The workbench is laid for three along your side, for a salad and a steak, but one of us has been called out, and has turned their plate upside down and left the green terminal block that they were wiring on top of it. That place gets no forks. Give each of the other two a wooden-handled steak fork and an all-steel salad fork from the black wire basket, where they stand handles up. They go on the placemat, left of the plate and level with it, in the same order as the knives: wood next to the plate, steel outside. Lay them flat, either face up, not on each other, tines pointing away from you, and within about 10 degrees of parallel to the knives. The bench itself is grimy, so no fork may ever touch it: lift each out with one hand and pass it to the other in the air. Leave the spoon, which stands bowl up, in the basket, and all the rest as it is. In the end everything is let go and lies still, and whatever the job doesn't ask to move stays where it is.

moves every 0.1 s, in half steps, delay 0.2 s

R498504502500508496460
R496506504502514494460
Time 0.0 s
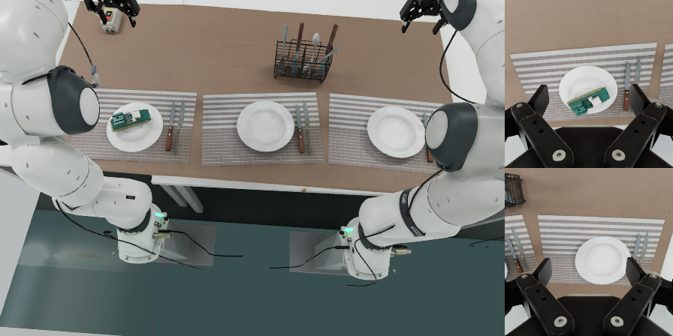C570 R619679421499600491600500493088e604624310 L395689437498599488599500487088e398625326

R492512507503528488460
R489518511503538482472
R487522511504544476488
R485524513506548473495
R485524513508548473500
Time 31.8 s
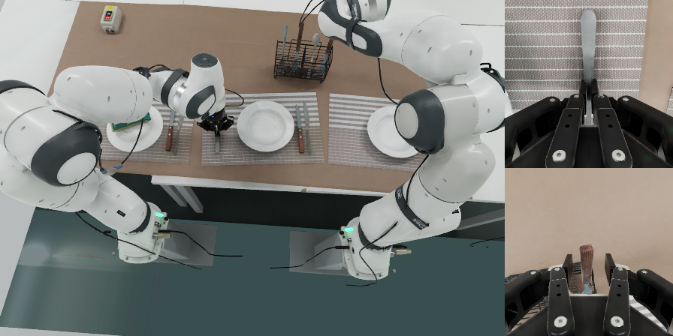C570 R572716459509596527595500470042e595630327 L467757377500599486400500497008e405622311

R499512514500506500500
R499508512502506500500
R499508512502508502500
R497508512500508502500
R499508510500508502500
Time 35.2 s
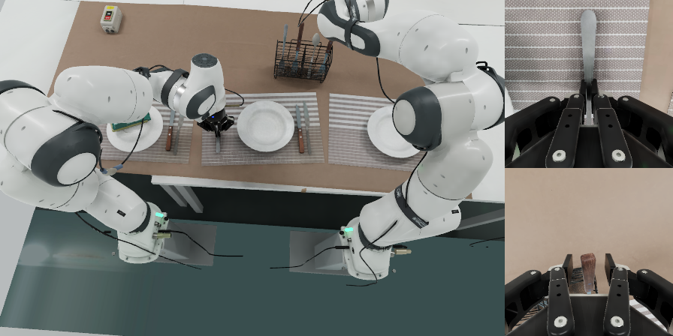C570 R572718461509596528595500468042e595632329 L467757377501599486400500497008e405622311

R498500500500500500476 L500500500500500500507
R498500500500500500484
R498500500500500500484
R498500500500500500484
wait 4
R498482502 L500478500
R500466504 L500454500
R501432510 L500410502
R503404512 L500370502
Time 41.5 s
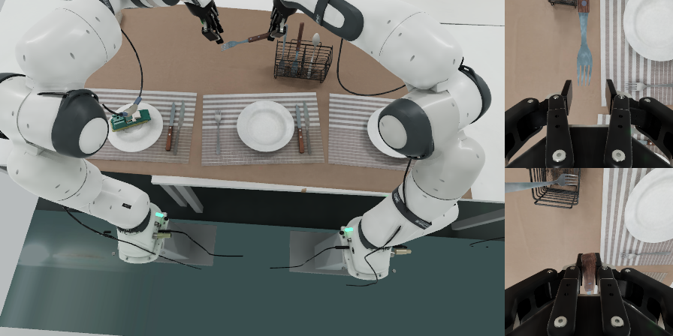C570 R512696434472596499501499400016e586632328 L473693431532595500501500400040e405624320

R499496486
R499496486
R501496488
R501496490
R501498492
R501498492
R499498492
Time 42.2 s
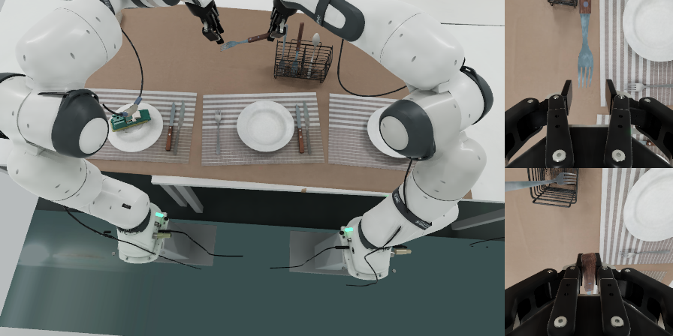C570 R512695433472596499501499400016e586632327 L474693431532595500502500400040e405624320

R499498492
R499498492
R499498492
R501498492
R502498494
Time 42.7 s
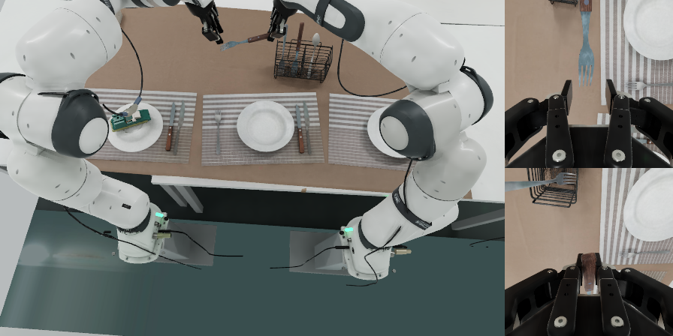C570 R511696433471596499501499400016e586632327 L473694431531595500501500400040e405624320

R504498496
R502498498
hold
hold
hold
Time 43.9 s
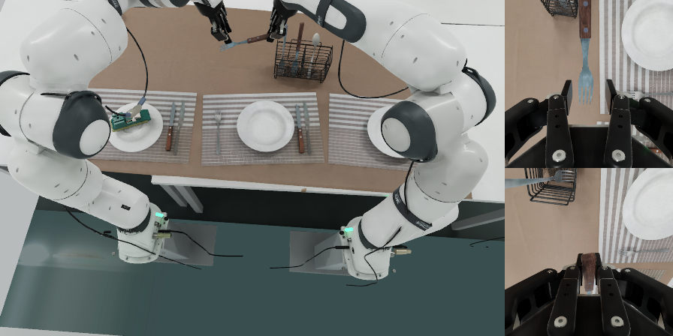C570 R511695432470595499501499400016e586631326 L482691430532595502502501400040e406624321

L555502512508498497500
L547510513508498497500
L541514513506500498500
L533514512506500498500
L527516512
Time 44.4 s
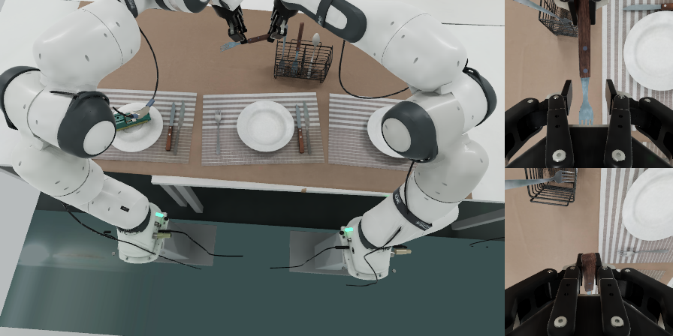C570 R511695432470595499502500400016e587631325 L493692430534594505502505400040e409625323

L523516510
L521516511
L521516511
L517512509
L517512509
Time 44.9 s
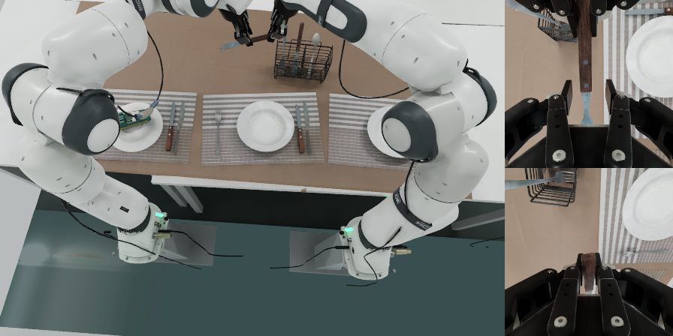C570 R512695432470595499502500400016e587631325 L497695431534594506502506400040e410626325

L515514509
L515512509
L513510509
L509506507
L507502508
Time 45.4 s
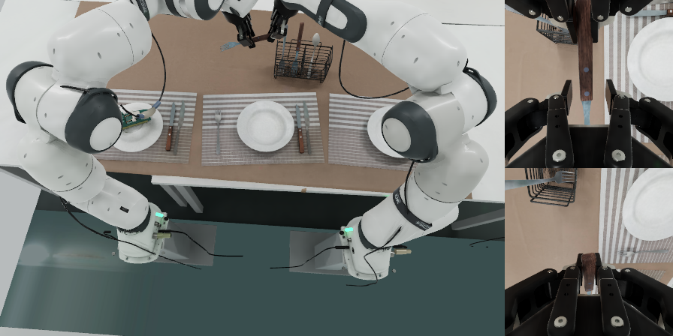C570 R512695432470595499502500400016e587631325 L499697431534594506502506400040e411626326

L505500508
L504500506
L504500506
L504500506
L504500506
L504500506
L504500504
hold
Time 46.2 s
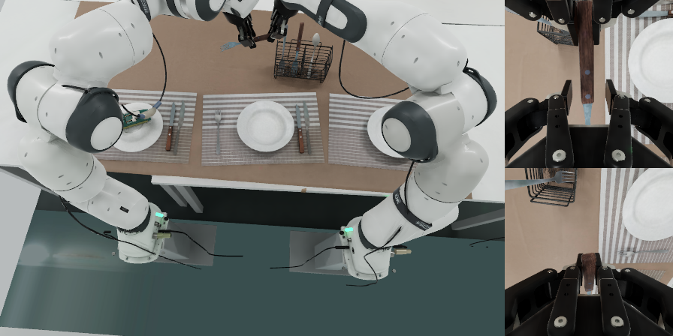C570 R512695432470595499502500400016e587631325 L500697431534594506502506400040e412626326

L498504502
L496504502
L496504502
L496504500
L494502500500498500460
L494502500500498500460
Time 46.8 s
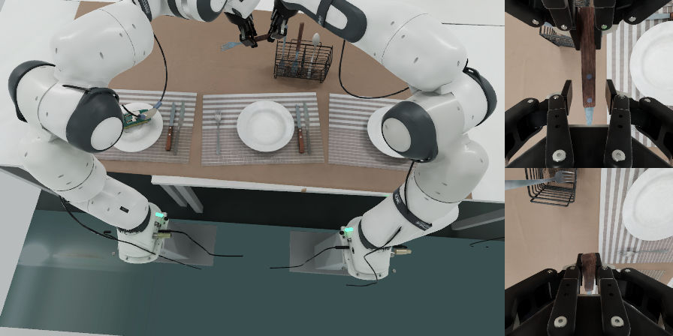C570 R512695432470595499502500400016e587631325 L501697432534594507502507400040e412626327

L494502500500500500462
L496502500500500500477
L496502500500500500486
L496502500500500500486
L496502500500500500486
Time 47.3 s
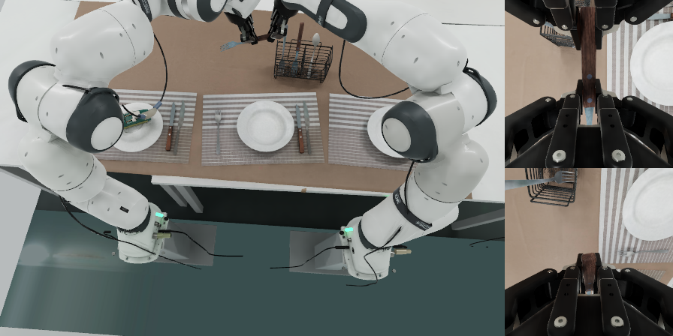C570 R512695432470595499502500400016e587631325 L500697432534594507502507400014e412626327

L496502500
L496502500
L496502500
L496502500
L496502500
L496502500
L496502500
L496502500
L496502500
L496502498
L496502498
L496502498
L496502498
L496502498
L496502498
L496502498
L496502498
R500498500500500500526 L496502500
R500498500500500500526 L496500500
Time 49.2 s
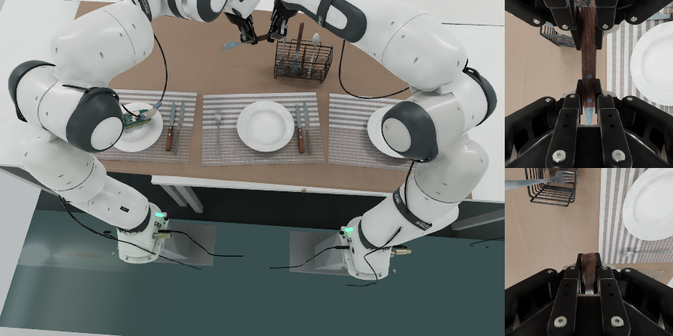C570 R512695432470595499501500400016e587631325 L500697432535594507503507400014e412626327

R500498500500500500526 L496500500
R500498500500500500516
L508490495
L512486495
L514488493
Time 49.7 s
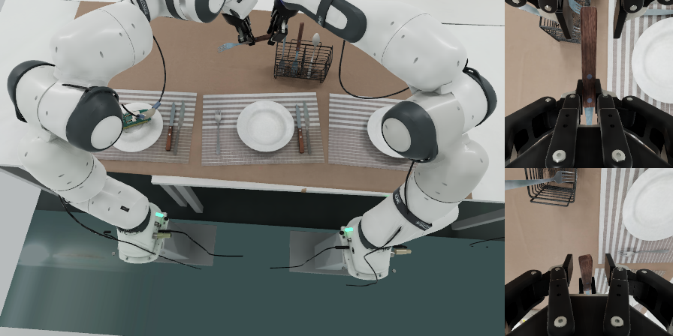C570 R512695432470595499501500400042e587631325 L498699433534594507504506400014e411626327

L512488493
L512488493
L512488493
L512488493
L512488493
R512492501 L487488493
R524484500 L463492493
R548472501 L443502482504510502490
R568462499 L430510471504518504490
R584464498 L441518456507526508490
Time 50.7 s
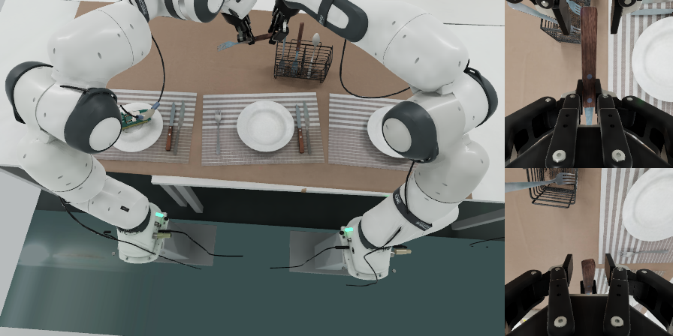C570 R513694432470596499501500400042e587630325 L497698432534594508502508400014e411626325

R592470495 L458524445507532510490
R576482493 L474522450507528508490
R577496488 L480524447507532510490
R579506486 L484528447509536511490
R569510485 L489524453509532509490
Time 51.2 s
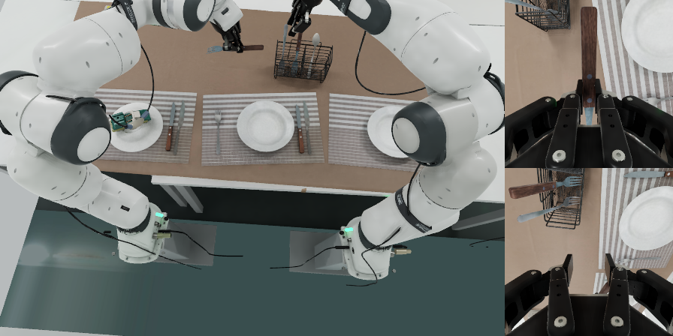C570 R528687433470595500502500400042e591628321 L489701426530595507484512402014e407624319

R577512484 L488524451509532509490
R583510484 L486526447509536511490
R571510485 L487522455509532509490
R577508484 L486522451509534509490
R581508482 L484524449509536511490
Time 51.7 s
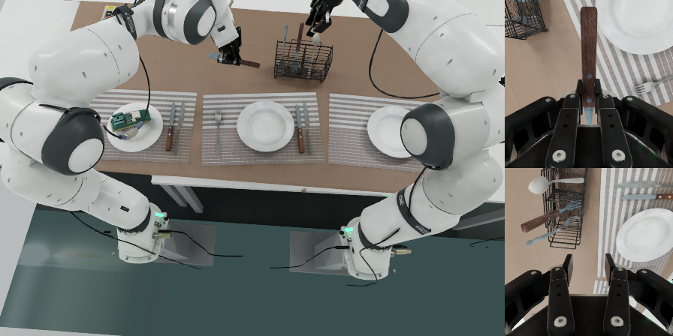C570 R543687433470596499502500400042e595626318 L486707417525597505461515409014e406623314

R567508483 L487520455507530510490
R573508483 L486522451507534510490
R579510484 L484524447507538510490
R563510485 L487520457507532510490
R563508485 L484524451507536510490
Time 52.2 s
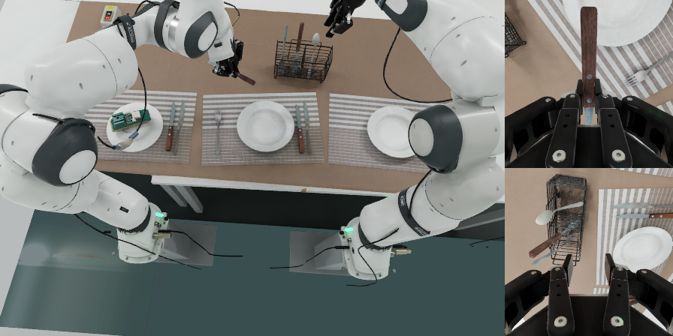C570 R557688432471596499502500400042e598625315 L484711409520598504441515421014e404622309

R561508486 L484526445507540512490
R555508486 L483530437507548512490
R551508486 L481532431507550514490
R537508487 L481532431505552514490
R523508488 L481532431505552512490
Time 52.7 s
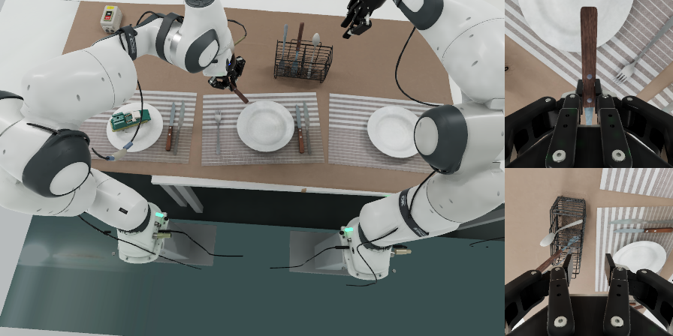C570 R570688432471596499502500400042e600624313 L482717399514599502421512440014e402622305

R511506489 L481530431503552512490
R503506490 L479530431503552512490
R501506490 L479538431503550512490
R499506490 L479544431501550512490
R499506490 L482560443501542510490
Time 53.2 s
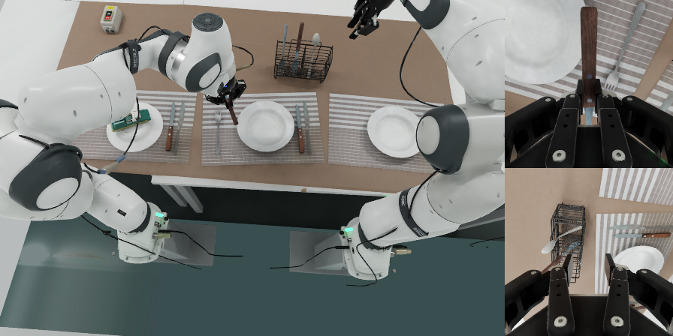C570 R574688432470596499502500400042e600624312 L479724387506600500405506470014e400622300

R499506492 L487574455501536508490
R499504492 L490568469502526506490
R500504494 L495576480500516504490
R500504494 L499580492500508502490
R500504494 L504580500
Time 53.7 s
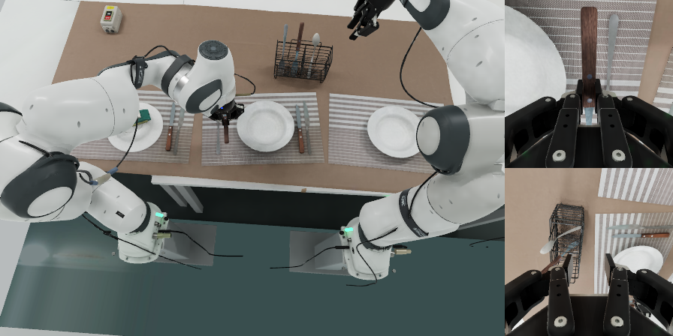C570 R574688431470596499502499400042e600624312 L476736377500600500400500494014e399622299

R500504496 L508562501
R500504496 L510554503
R500504496 L510546503
R500504498 L510544503
L508534503
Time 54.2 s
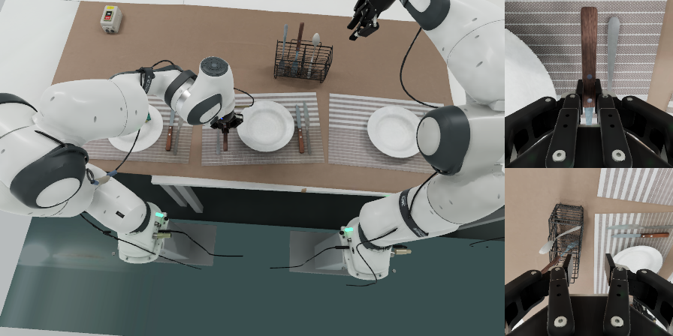C570 R574688431470595499502499400042e601624312 L475747376500600501400500497014e402622303

L508530503
L508526503
L508526503
L508524503
L508524503
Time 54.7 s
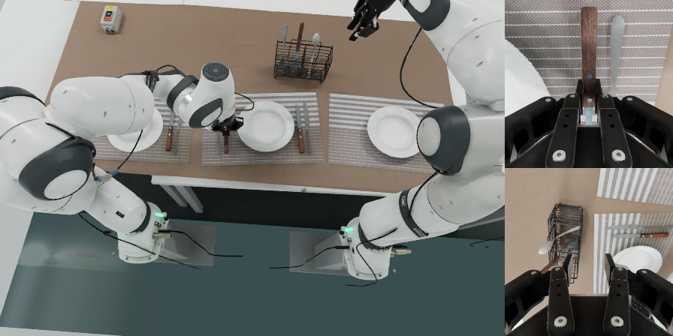C570 R574689430470595499502499400042e601624312 L475753376500600500400500498014e404622306

L508526503
L508524503
L506520502
L506514502
L506510504
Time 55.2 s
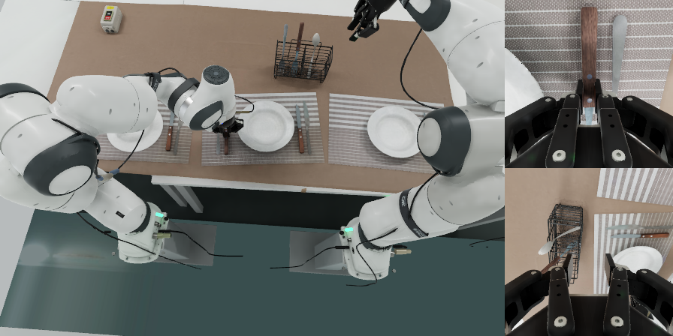C570 R574689430470595499501499400042e601624311 L475756376500600500400500498014e406622308

L508508503
L508508503
L508508503
L508508503
L506508504
L506508504
L506504504
L506502504
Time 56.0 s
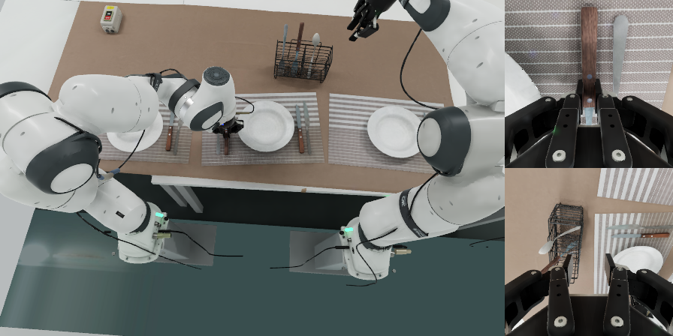C570 R574689430470595499502500400042e601624311 L475757376500600500400500498014e406622309

L506500504
L508500503
L508500503
L506500504
L506500504
L506500504
L506500504
L506500504
L506500504500498500515
L506500504500498500515
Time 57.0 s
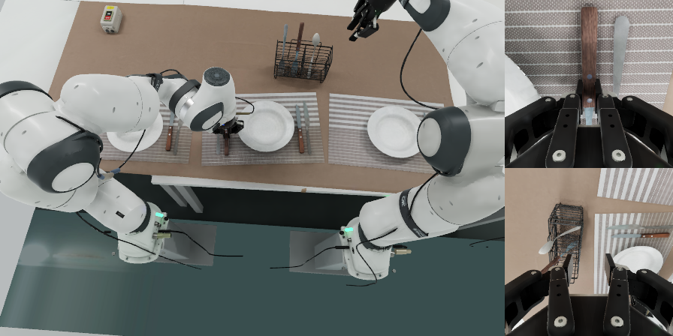C570 R574689430470595499502500400042e601624311 L475757376500600500400500498014e406622309

L506500504500500500515
L506500502498500500508
L506500502
L504498502
L504498500
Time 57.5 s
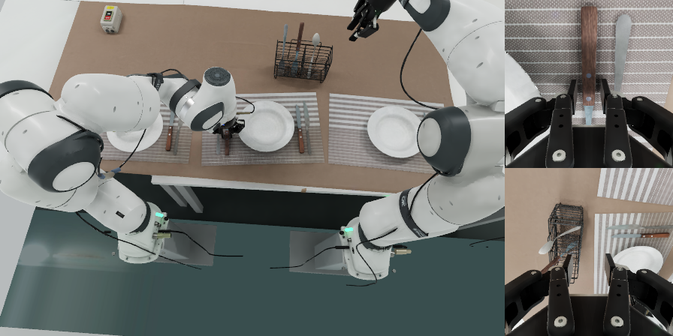C570 R574689430470595499502500400042e601624311 L475757376500600500400500497029e407622309

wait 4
L502478500
L502458498
L500418500
L498382498
L503354512506502498513
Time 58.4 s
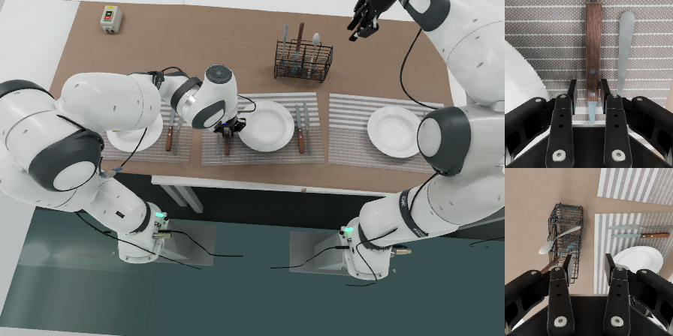C570 R574689430470595499502500400042e601624311 L477755377499600500400499497029e406622309

L508342524510502495513
L517354547518504495512
L525372570522508496500
L526406580524508498500
L526434584522508500500
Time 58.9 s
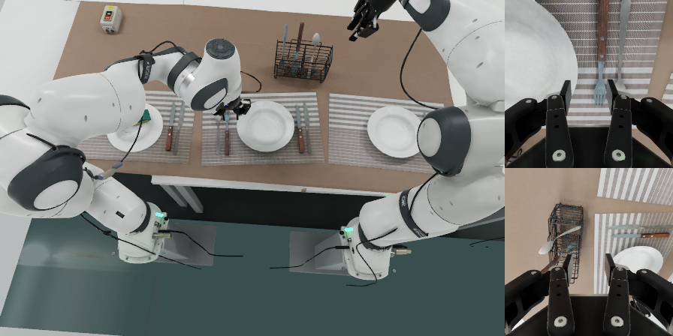C570 R574689430470595499502500400042e601624311 L481731383501600506400501498043e401622301

L526454584520506501500
L519474565514504501500
L525478568516504499500
L529474574518504499500
L534466584522504498500
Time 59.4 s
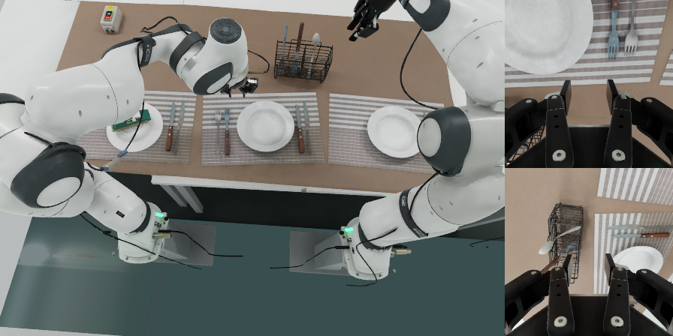C570 R574689430470595499502500400042e601624311 L487719396503598520400502503043e402622303

L527472564516502499500
L529472566516502499500
L531468572518504499500
L536462584522506498500
L527470566516504499500
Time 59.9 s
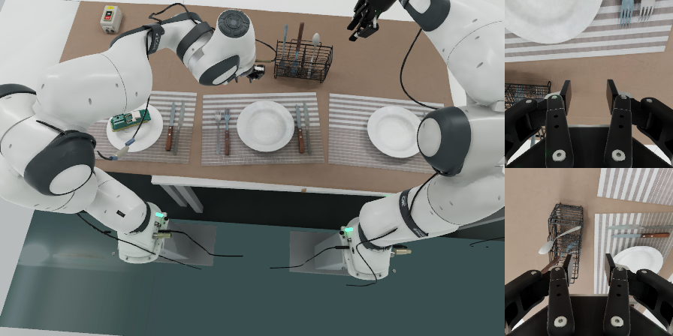C570 R574689430470595499502500400042e601624311 L492714408504595530400502506043e405622308

L529470568516504499500
L531468574518504499500
L536462584522504498500
L529470564518502499500
L529470566518502499500
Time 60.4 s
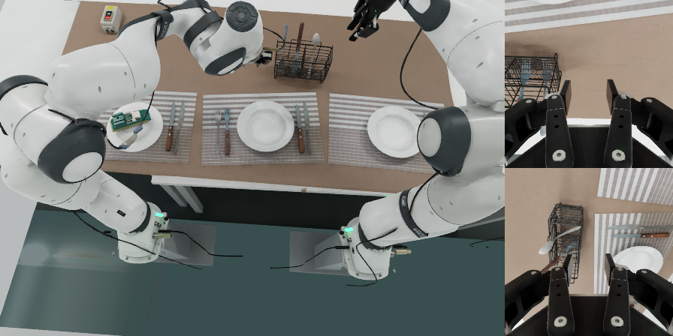C570 R574689430470595499502500400042e601624311 L497709419506592540400502510043e409623313

L529470566518504499500
L527468566518504499500
L522472561514504499500
L520476553512502499500
L517478547510502499500
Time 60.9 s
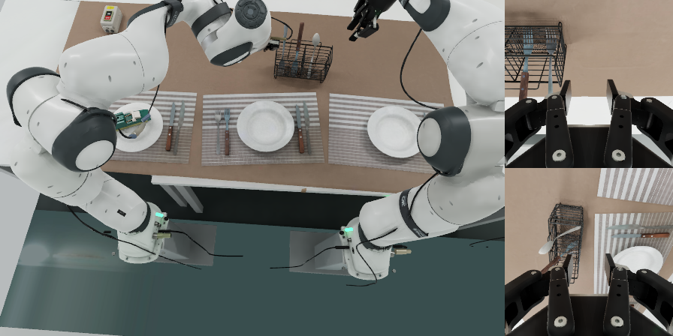C570 R574689430470595499502500400042e601624311 L504703431507586551401501512043e412625319

L515480541510502499500
L511482535508502497500
L508484531508502497500
L504486528508500497500
L504486526508500499500
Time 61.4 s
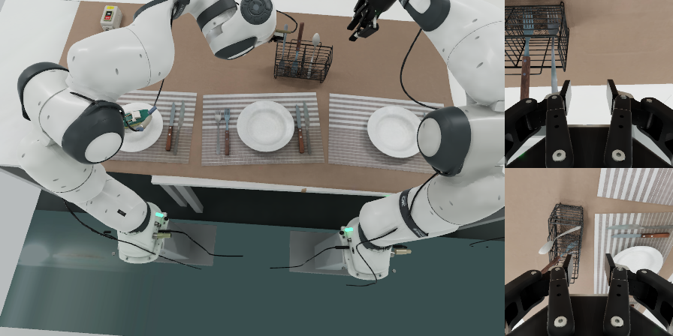C570 R574689430470595499502500400042e601624311 L507700437508583555401500514043e415626323

L504486526508500499500
L506486524506502500500
L503488520
L501490516
L499492514
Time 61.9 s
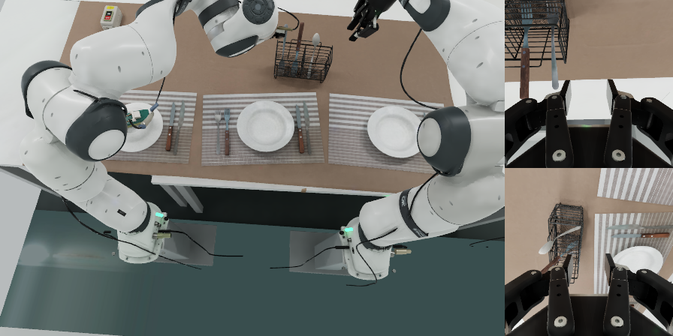C570 R574689430470595499502500400042e601624311 L508699440508581558401499514043e415627325

L499492512
L497492510
L497492510
L497492510
L497492510
L497492510
L497494508
L498496506
hold
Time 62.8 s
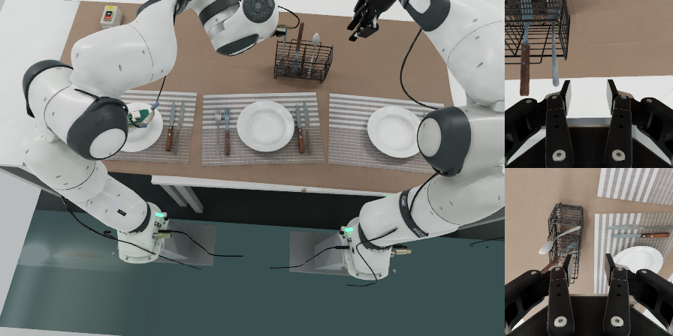C570 R574689430470595499502500400042e601624311 L508698441508581558401500514043e416627325

hold
hold
L519504509
L539506515
L566512525
L583518532
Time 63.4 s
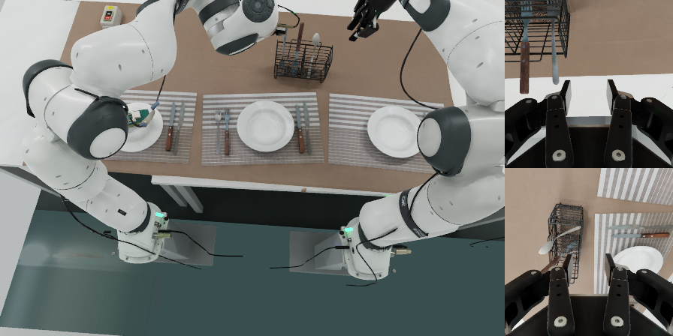C570 R574689430470595499502500400042e601624311 L509697442509580559401500515043e416627326

L589520534
L595522535
L597520535
L599518535
L572512525
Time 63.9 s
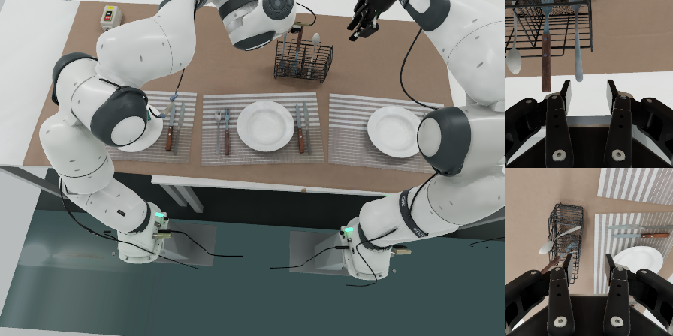C570 R574689430470595499502500400042e601624311 L521700446510580559401500517043e423632334

L568516529
L564520531
L556516528
L544526531
L532532530
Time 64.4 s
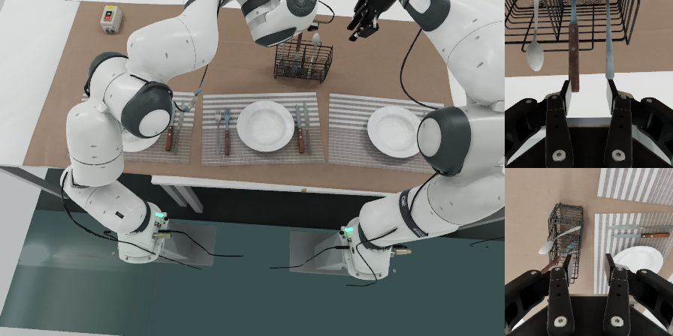C570 R574689430470595499502500400042e601624311 L536704453510580558401500517043e433643344

L520532527
L513522517
L509516513
L507510512
L505508510
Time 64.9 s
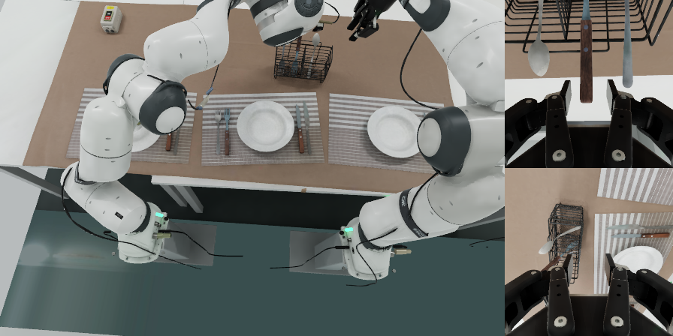C570 R574689430470595499501500400042e601624311 L541710458510581558401501516043e438650350

L505510508
L507510508
L507512508
L507512510
L506508506
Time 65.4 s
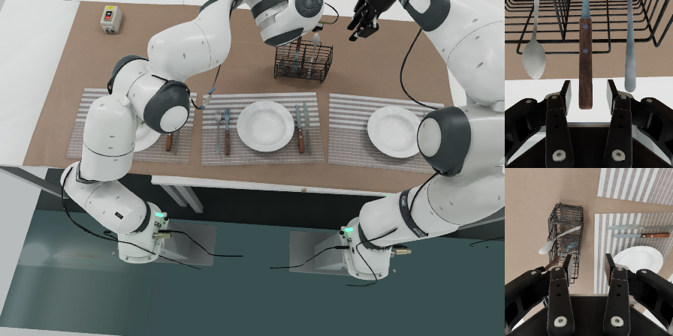C570 R574689430470595499501500400042e601624311 L541713460510581558401501515043e440652351

L508504503
L508498499
L508496497
L506494498
L506496498
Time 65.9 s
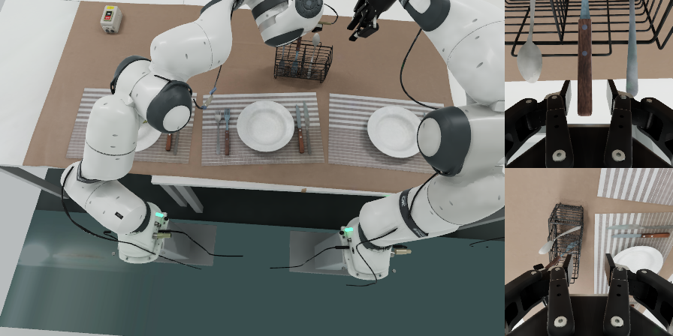C570 R574689431470595499501500400042e601624311 L541715462509581558401501515043e440654352

L506496496
L506496496
L506496496
L506496496
L506496496
L506496496
L504498498
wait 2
L496502502
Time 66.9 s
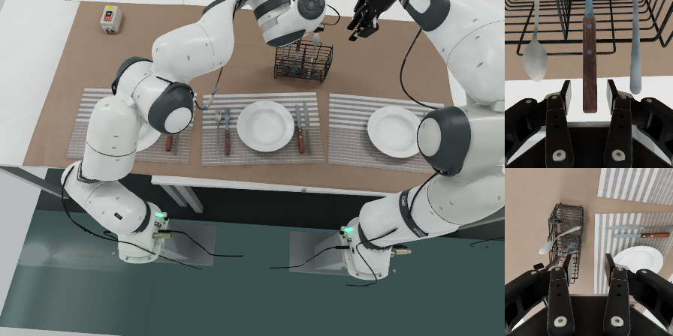C570 R574689431470595499501500400042e601624311 L543714461509580559401500515043e441654352

L496502500
hold
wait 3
L498500498500498500460
L498500498500500500460
L498500498500500500460
